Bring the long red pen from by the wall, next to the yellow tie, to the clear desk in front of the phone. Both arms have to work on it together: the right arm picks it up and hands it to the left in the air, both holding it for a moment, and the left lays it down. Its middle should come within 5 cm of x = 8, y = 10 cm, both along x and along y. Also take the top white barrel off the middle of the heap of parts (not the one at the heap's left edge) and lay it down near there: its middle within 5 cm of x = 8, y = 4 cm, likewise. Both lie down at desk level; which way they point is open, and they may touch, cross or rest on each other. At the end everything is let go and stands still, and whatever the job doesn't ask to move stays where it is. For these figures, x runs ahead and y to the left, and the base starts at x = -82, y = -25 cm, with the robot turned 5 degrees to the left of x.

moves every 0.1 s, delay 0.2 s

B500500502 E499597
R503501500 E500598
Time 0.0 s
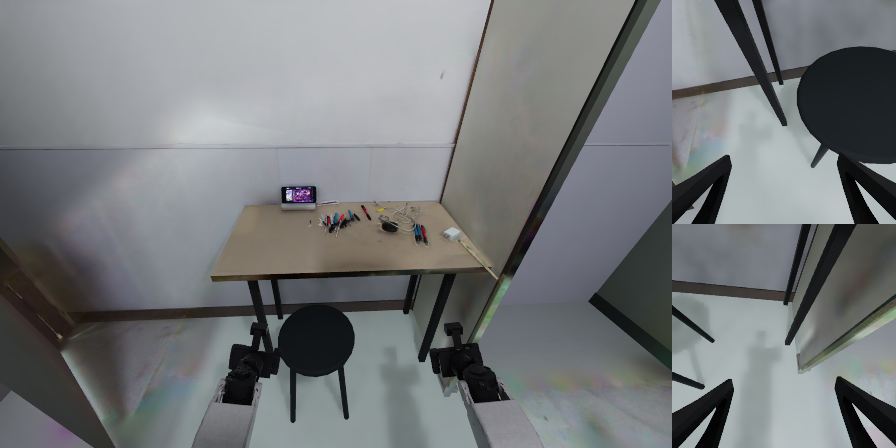C533 R584686366508562578599483503089e577655215 L440686366492562578599516497089e446655214 E500537

R503501501 E500555
R503501501 E500508
R502500501
R501493500e500493500 L499493500e500493500
R500486500e500486500 L499486500e500486500
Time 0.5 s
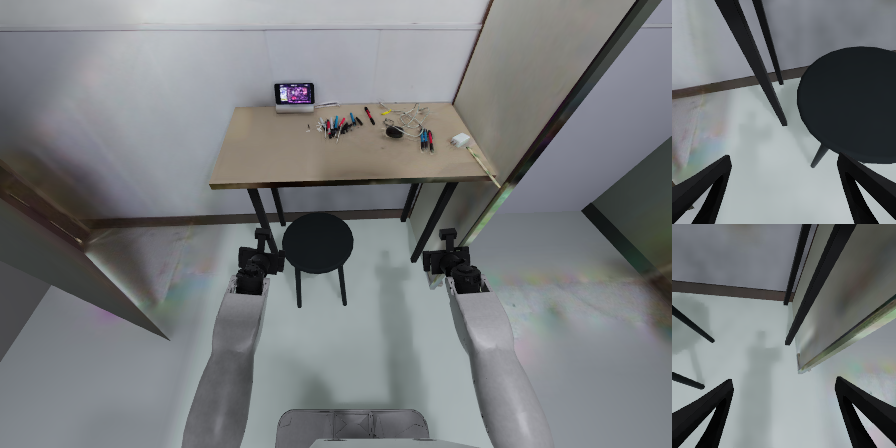C553 R584682364508562578599483503089e576650213 L440682365492562578599516497089e446650213 E500553

R500480500e500480500 L500480500e500480500
R501478500e500478500 L500478499e500478500
R501478500e500478500 L500477500e500477500
R500477500e500477500 L500477500e500477500
R500477500e500477500 L500477500e500477500
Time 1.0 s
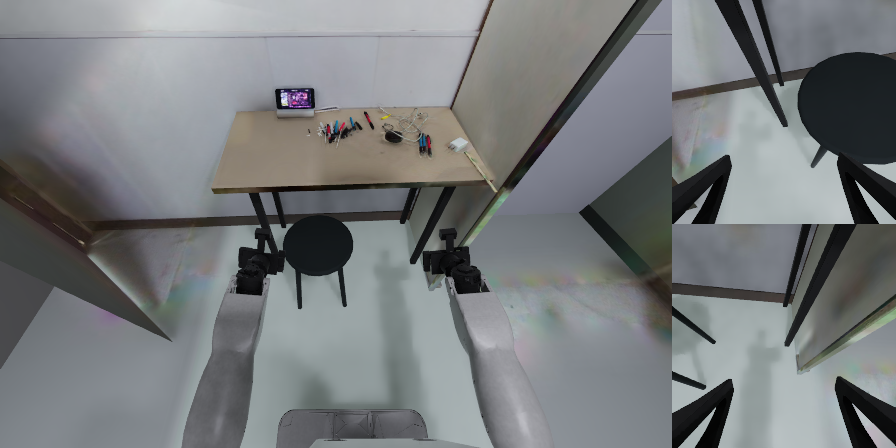C553 R584682364508562578599483503089e576651213 L440682365492562578599516497089e446651213 E500553

R500477500e500478500 L500477500e500478500
R500478500e500478500 L500477500e500478500
R500478500e500478500 L501477500e500478500
R501478500e500477500 L500477500e500477500
R501477500e500477500 L500477500e500477500
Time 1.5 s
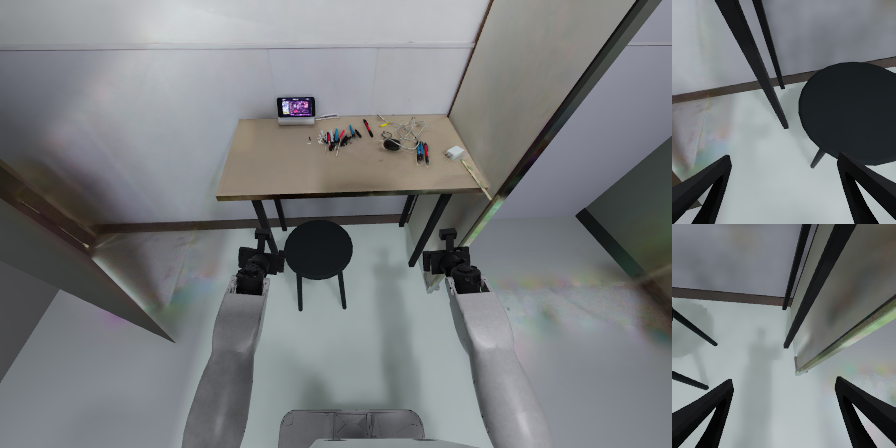C553 R584682364508562578599483503089e576651213 L440682365492562578599516497089e446651213 E500553

R500477500e500477500 L500477500e500477500
R500478500e500478500 L500477500e500478500
R500478500e500478500 L500478500e500478500
R500478500e500478500 L500477500e500478500
R500477500e500477500 L500477500e500477500
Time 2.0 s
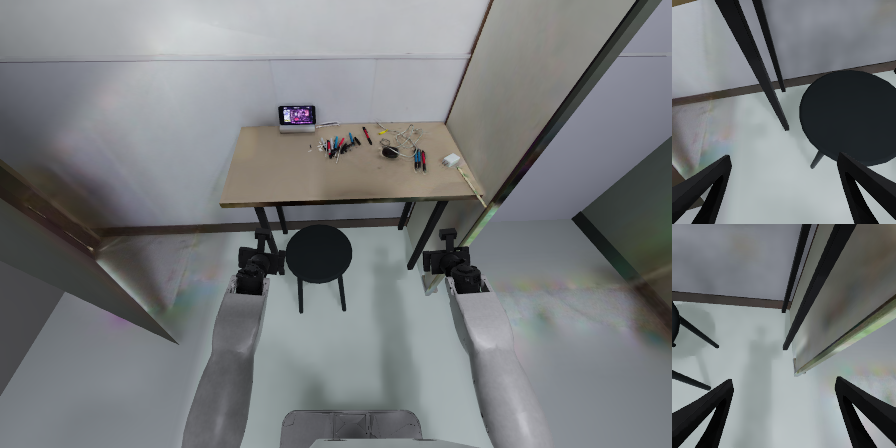C553 R584682364508562578599483503089e576651213 L440682365492562578599516497089e446651213 E500553

R500478500e500477500 L500477500e500477500
R500477500e500477500 L500477500e500477500
R500477500e500477500 L500477500e500477500
R500477500e500478500 L500477500e500478500
R500478500e500478500 L499478500e500478500
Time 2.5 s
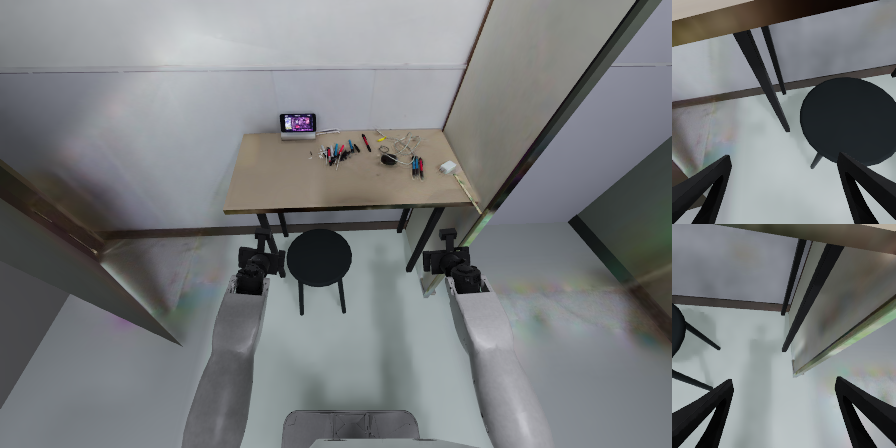C553 R584682364508562578599483503089e576651213 L440682365492562578599516497089e446651213 E500553

R500478500e500478500 L500478500e500478500
R500478500e500477500 L500477500e500477500
R500477500e500477500 L500477500e500477500
R501477500e500477500 L500477500e500477500
R501477500e500477500 L500477500e500477500
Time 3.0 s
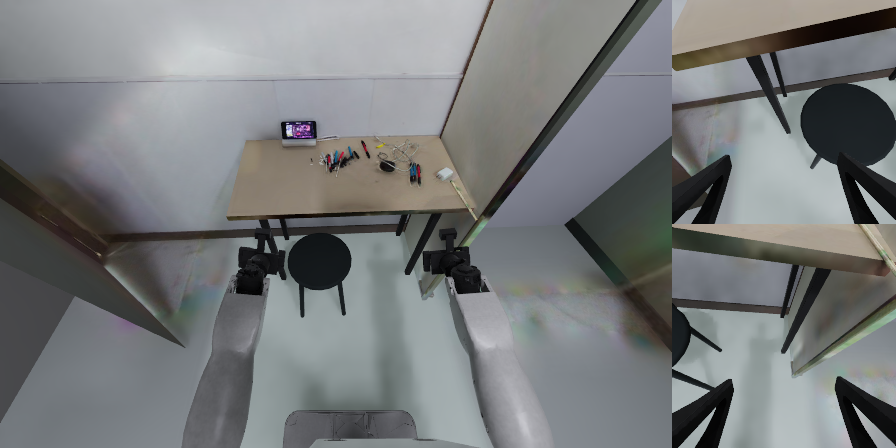C553 R584682364508562578599483503089e576651213 L440682365492562578599516497089e446651213 E500553

R500478500e500478500 L500478500e500478500
R499477500e500478500 L500478500e500478500
R500478500e500478500 L500478500e500478500
R501477501e500477500 L500477500e500477500
R500477501e500477501 L500477500e500477500
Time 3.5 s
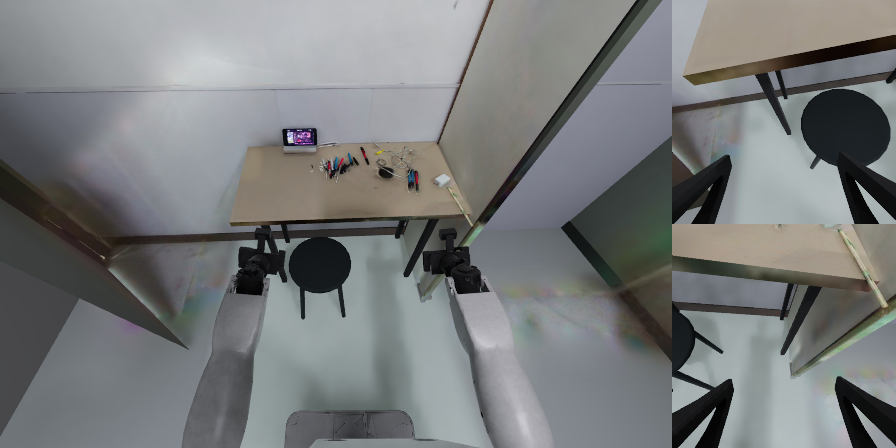C553 R584682364508562578599483503089e576651213 L440682365492562578599516497089e446651213 E500553

R500477500e500477500 L500477500e500477500
R500478500e500478500 L500478500e500478500
R500478500e500478500 L500478500e500478500
R500477500e500478500 L500477500e500478500
R500477500e500477500 L500477500e500477500
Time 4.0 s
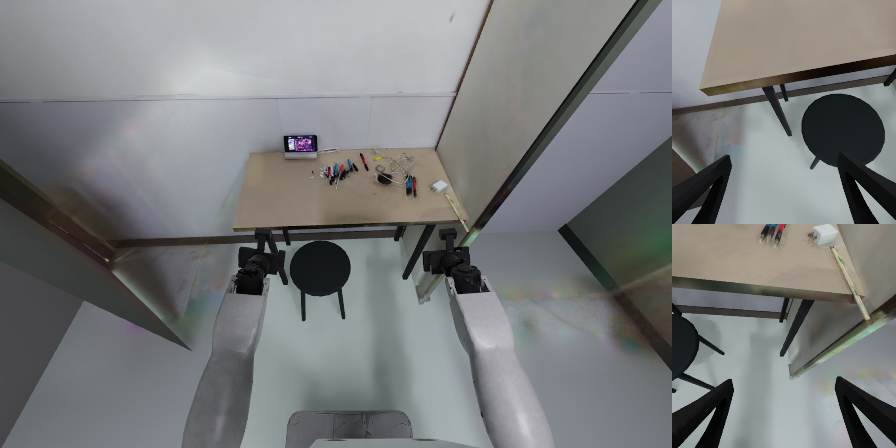C553 R584682364508562578599483503089e576651213 L440682365492562578599516497089e446651213 E500553

R500478500e500477500 L500477500e500477500
R500478500e500477500 L500477500e500477500
R500477500e500478500 L500478500e500477500
R500477500e500478500 L500478500e500478500
R500481500e500482500 L500482500e500482500
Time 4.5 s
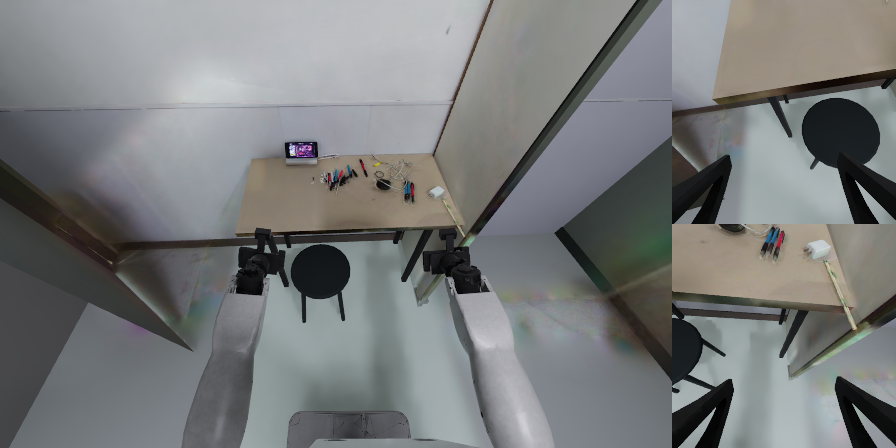C553 R584682364508562578599483503089e576652213 L440682365492562578599516497089e446652213 E500553

R500489500e500488500 L500488500e500488500
R500495500e500493500 L500495500e500493500
R500498500e500495500 Le500495500
Re500495500 Le500495500
Re500495500 Le501495500
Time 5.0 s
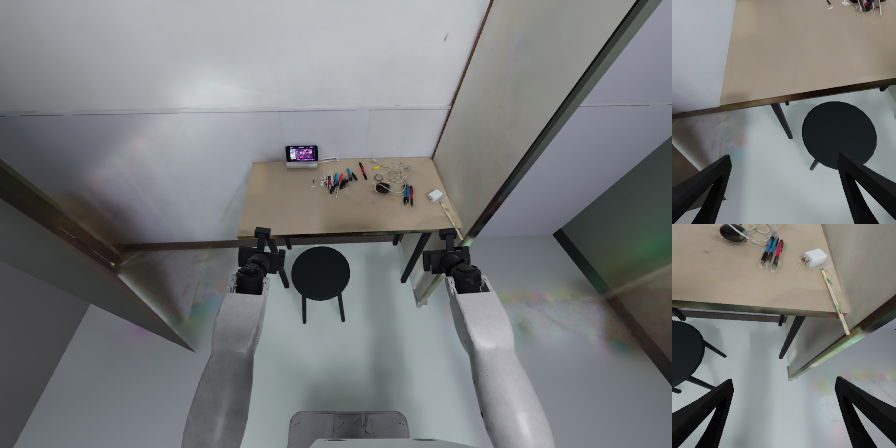C553 R584682364508562578599483503089e576651214 L440681365492562578599516497089e446651214 E500553

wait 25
B505501500
B509503500
B514505500
L500498500 B517507500
B519507500
B519508500
B519508500
B519508500
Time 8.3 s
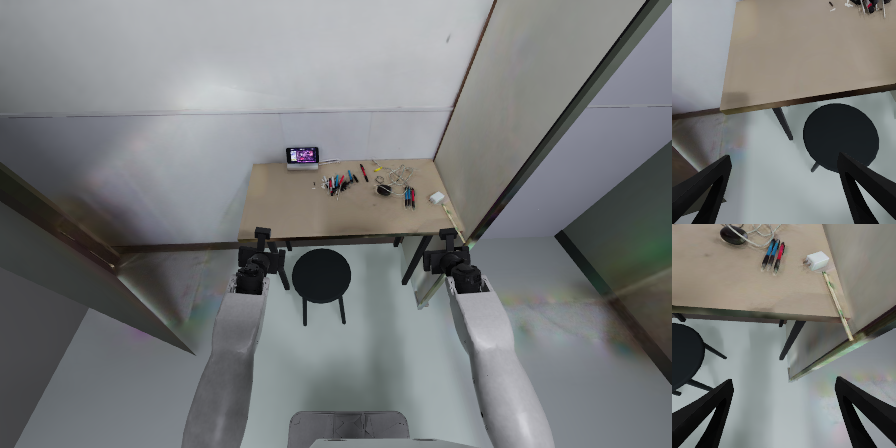C553 R584682364508562578599483503089e576651213 L440681365492562578599516497089e446651213 E500553

B519508500
B519507500
B519507500
B519507500
B519508500
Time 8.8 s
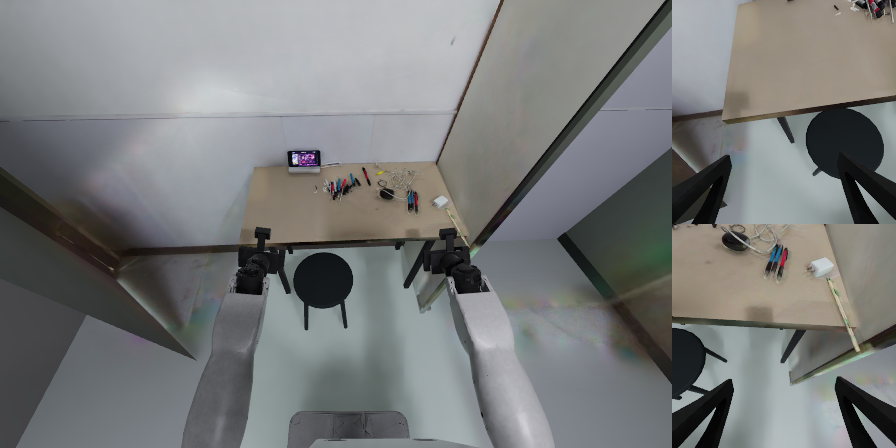C553 R584682364508562578599483503089e576651213 L440681365492562578599516497089e446651213 E500553

B519508500
B519508500
B519508500
B519508500
B519507500
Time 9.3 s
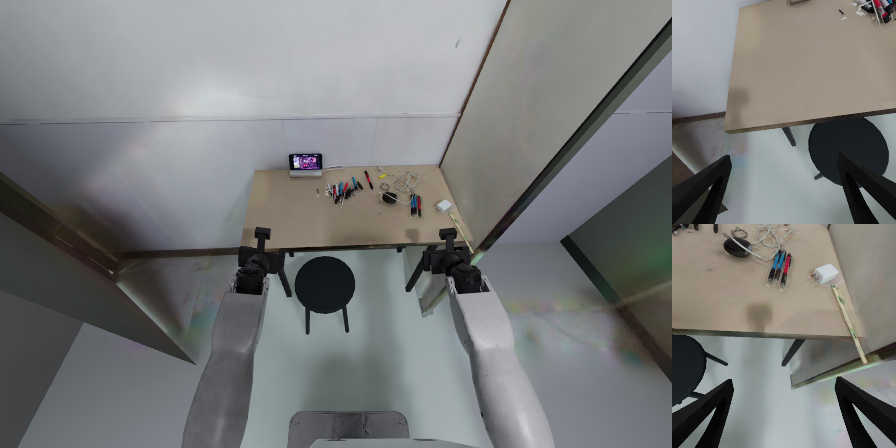C553 R584682364508562578599483503089e577651213 L440681365492562578599516497089e446651213 E500553

B519507500
B519507500
B519508500
B519508500
B519508500
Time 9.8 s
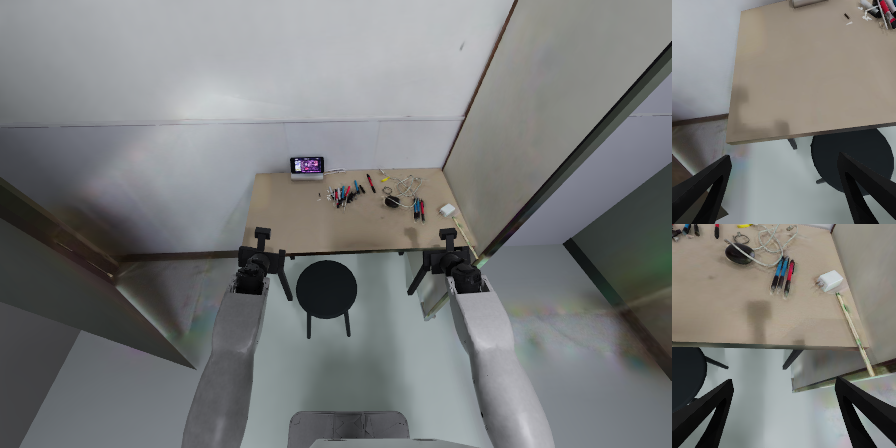C553 R584682364508562578599483503089e576651213 L440681365492562578599516497089e446651213 E500553

B519508500
B519508500
B519508500
B519507500
B519507500
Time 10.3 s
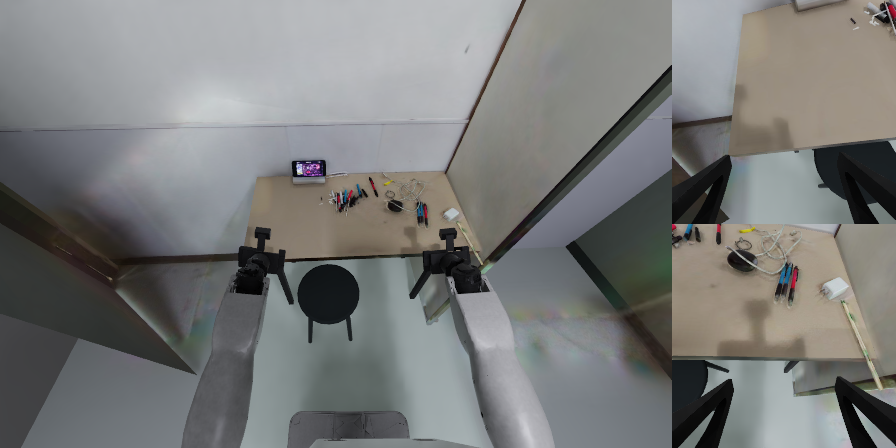C553 R584682364508562578599483503089e577651213 L440681365492562578599516497089e446651213 E500553

B519507500
B519508500
B519508500
B519508500
B519508500
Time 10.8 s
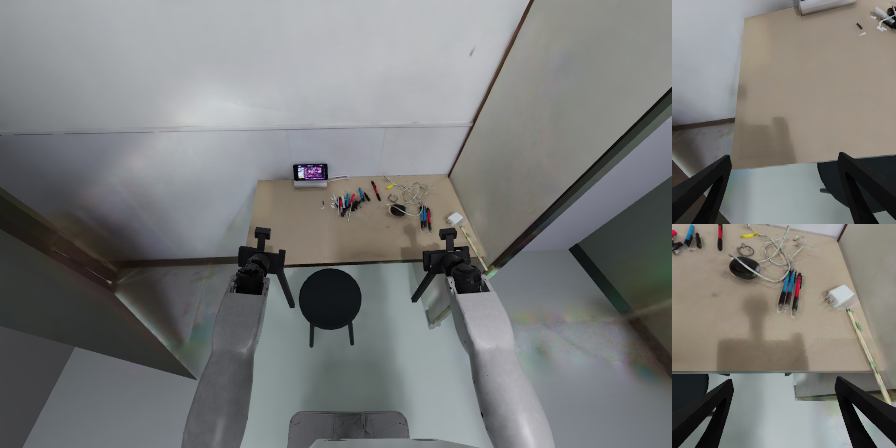C553 R584682364508562578599483503089e577651213 L440681365492562578599516497089e446651213 E500553

B519508500
B519508500
B519507500
B519507500
B519507500
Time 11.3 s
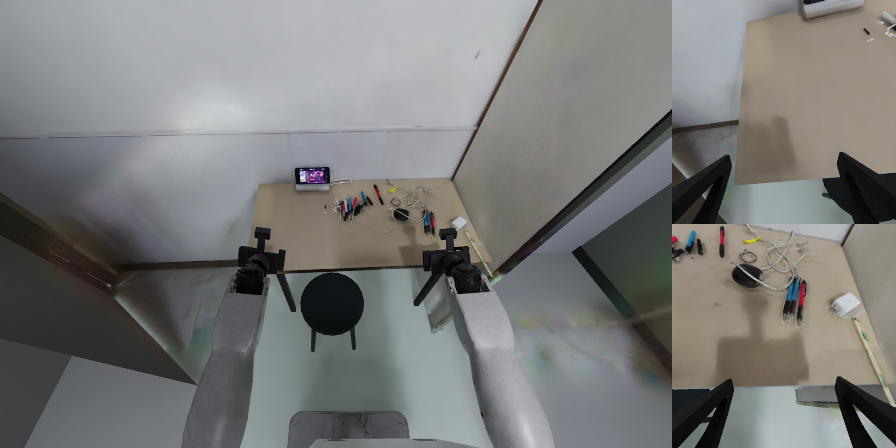C553 R584682364508562578599483503089e577651213 L440681365492562578599516497089e446651213 E500553

B519508500
B519508500
B519508500
B519508500
B519508500
